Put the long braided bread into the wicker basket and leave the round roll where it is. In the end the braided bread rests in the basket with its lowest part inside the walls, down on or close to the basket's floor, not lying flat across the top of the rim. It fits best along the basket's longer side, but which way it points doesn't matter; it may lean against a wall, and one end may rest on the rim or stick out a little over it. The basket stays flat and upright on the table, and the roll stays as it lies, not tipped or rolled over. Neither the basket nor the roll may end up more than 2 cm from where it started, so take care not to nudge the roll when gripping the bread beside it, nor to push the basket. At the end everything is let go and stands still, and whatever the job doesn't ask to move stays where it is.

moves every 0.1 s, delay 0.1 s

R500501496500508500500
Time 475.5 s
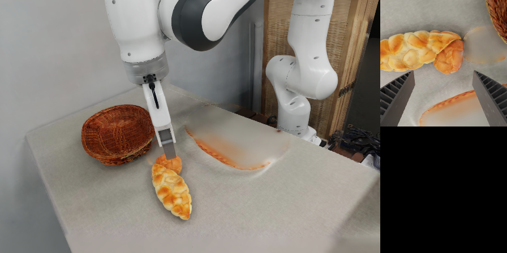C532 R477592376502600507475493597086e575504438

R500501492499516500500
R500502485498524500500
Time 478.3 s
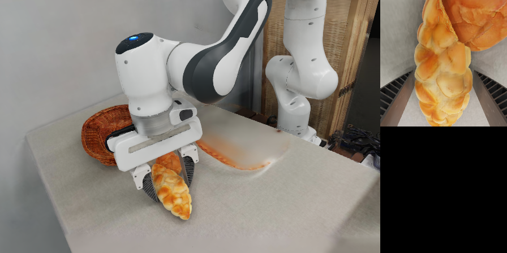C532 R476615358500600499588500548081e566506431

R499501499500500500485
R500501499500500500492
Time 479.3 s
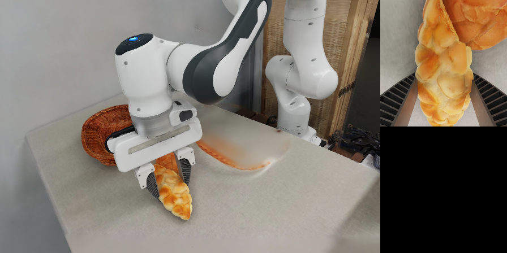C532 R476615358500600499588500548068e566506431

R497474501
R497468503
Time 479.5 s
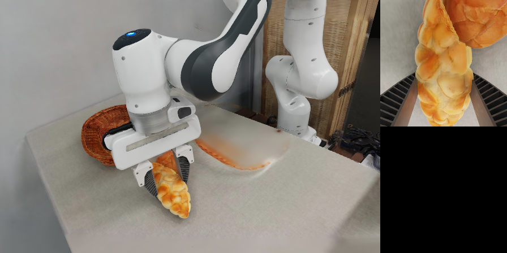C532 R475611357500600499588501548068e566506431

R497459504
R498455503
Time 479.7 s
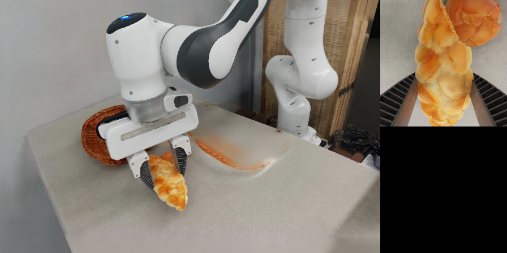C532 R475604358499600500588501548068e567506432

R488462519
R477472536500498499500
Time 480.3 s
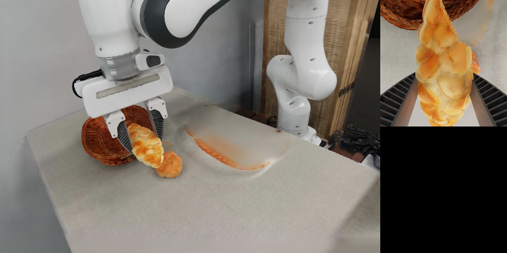C532 R460590378500600500587500549068e566506435

R467499547500498500500
R467498547499497500500
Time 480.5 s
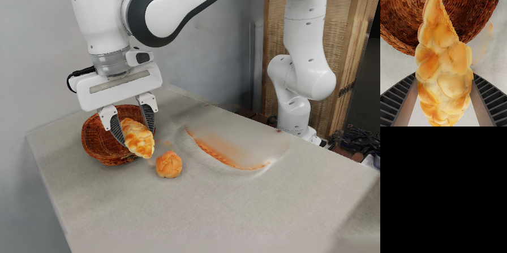C532 R453590388500600500586500550068e563506436

R468499546
R467499546
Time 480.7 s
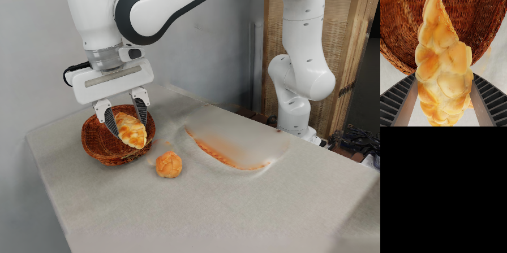C532 R446590398500600500586500552068e560507437

R467504545500498499500
R467507544
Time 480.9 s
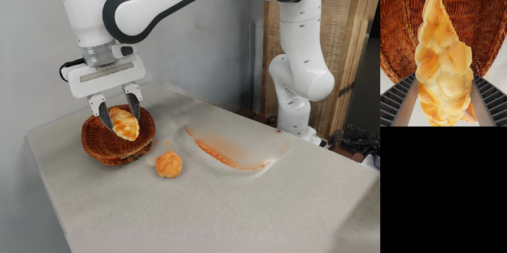C532 R439591408500600500585500552068e555509438

R472512538499498500500
R477514531
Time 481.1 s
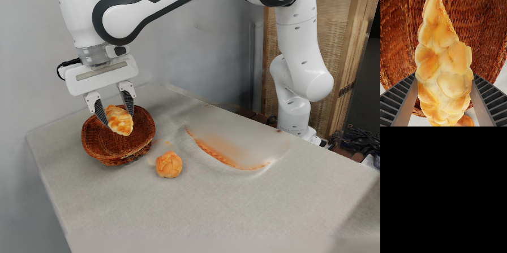C532 R432593417500600500585500553068e551511438

R485511519
R489509512
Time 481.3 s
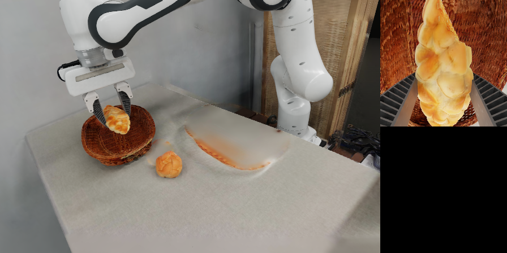C532 R428596423500600500584500554068e547512439

R495504504
hold
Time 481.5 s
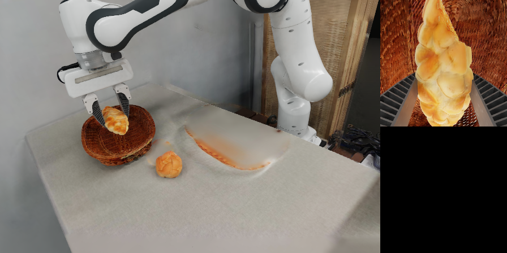C532 R426598425500600500584500554068e545513439

R501498499
R501498499
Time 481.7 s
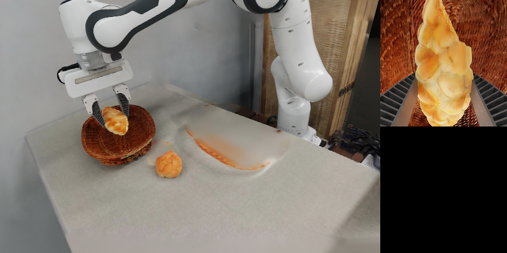C532 R426598425500600500584500554068e545513439

hold
hold
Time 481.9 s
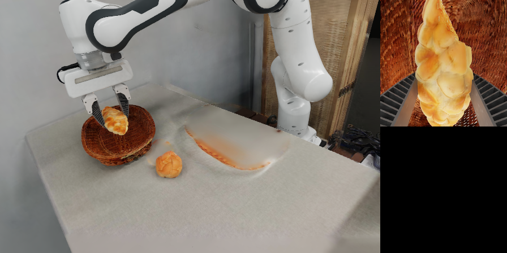C532 R426598425500600500584500554068e545513439

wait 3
R500511500
R500523500
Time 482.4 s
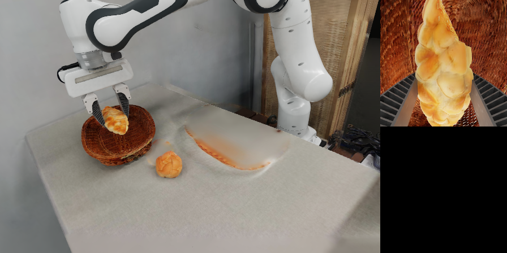C532 R426598425500600499584500554068e545513439

R499531500
R498530500
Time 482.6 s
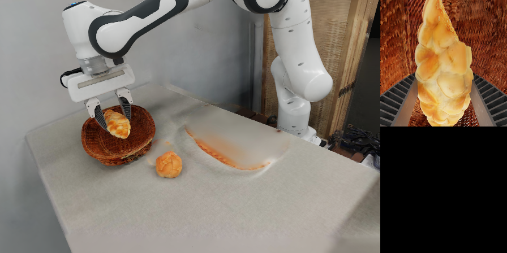C532 R426604425500600499584500554068e545513439

R498521499
R499515499
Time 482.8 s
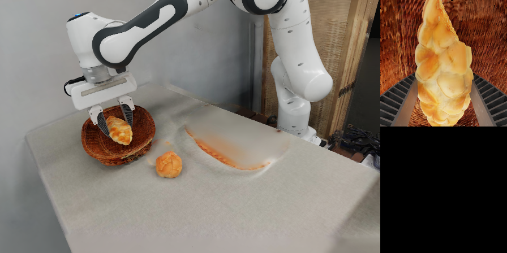C532 R426609425500600499584500554068e544514439

R499508499
R499505499
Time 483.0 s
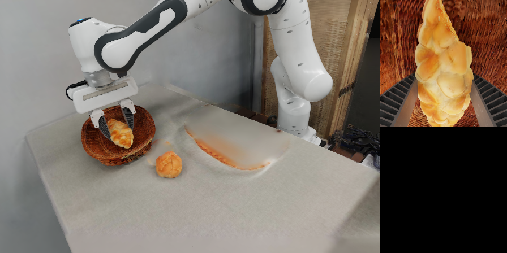C532 R426612425500600499584500554068e544514439

R498502499
R498502499
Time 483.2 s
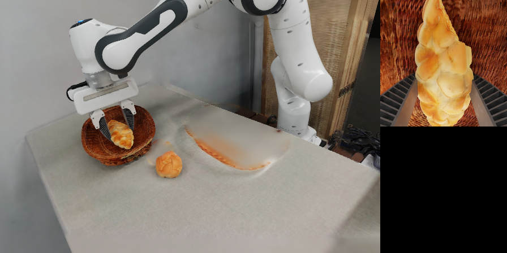C532 R426612425500600499584500554068e544514439

R499501499
R499501499
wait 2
R499501500500499500519
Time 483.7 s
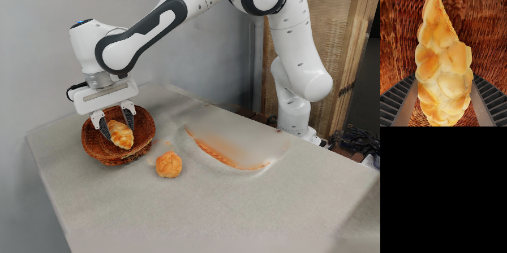C532 R426613425500600499584500554068e544514439

R499501500500499500519
R499500500500500500512
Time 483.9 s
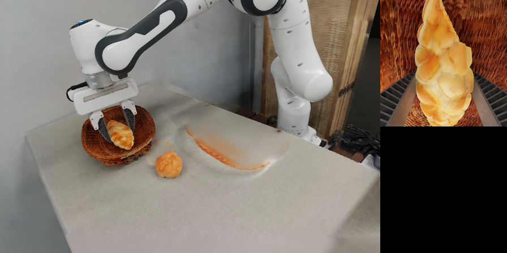C532 R426613425500600499584500555080e544514439

hold
hold
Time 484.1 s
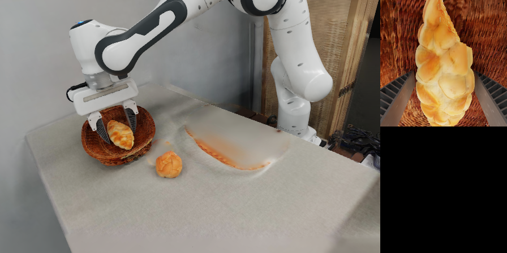C532 R426613425500600499584501555086e543514439

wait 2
R500487500
R500475500
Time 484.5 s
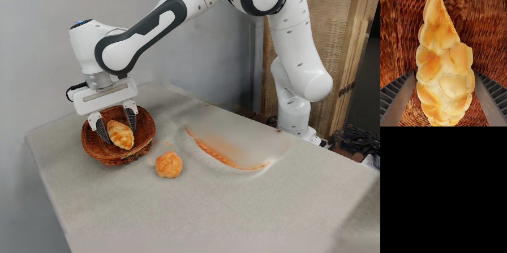C532 R426612425500600499584500554086e543514439

R501457501
R502450501
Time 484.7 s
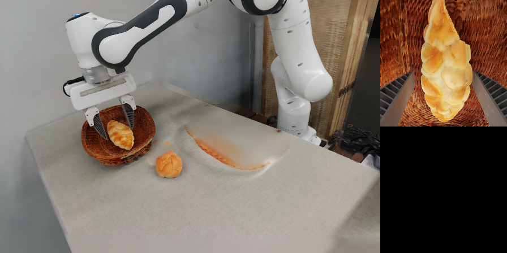C532 R426606425500600499584501555086e544514439

R501452501
R501458501
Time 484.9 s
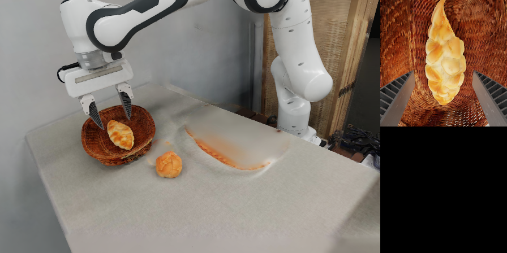C532 R426595425500600499584501555086e546513440

R500473502
R500481502
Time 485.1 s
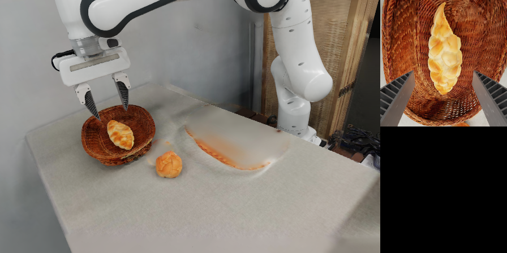C532 R426587425500600499584501555086e546513440

R500494501
hold
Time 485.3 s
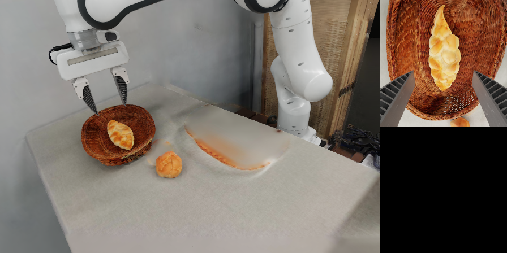C532 R426584425500600499584501555086e546513440

hold
hold
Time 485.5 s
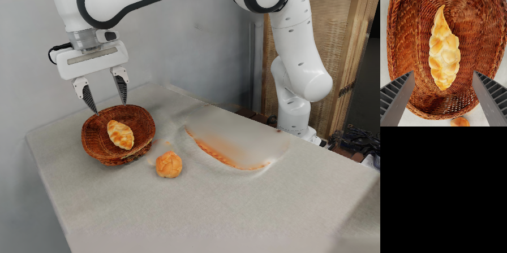C532 R426584425500600499584500555086e545513440

hold
hold
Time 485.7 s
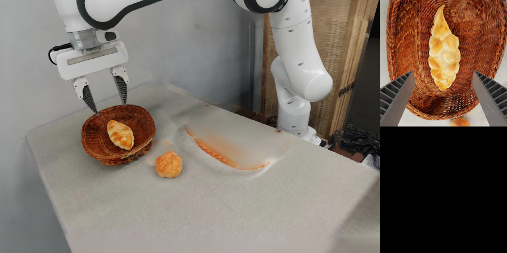C532 R426584425500600499584500555086e545513440

hold
hold
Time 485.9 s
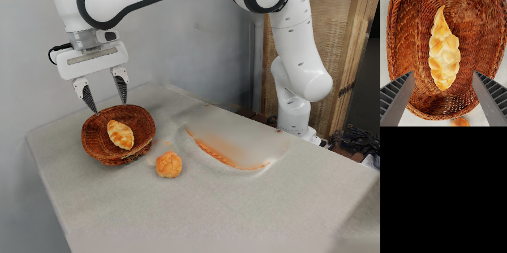C532 R426584425500600499584500555086e545513440

hold
hold
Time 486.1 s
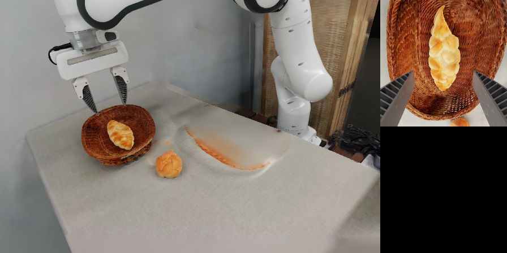C532 R426584425500600499584500555086e545513440

hold
hold
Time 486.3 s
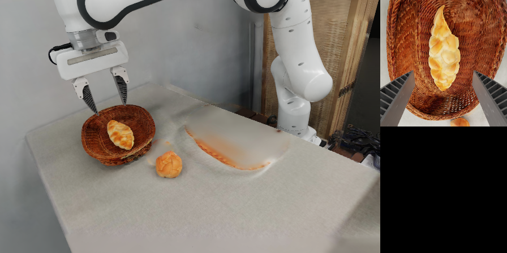C532 R426584425500600499584500555086e546513440

hold
hold
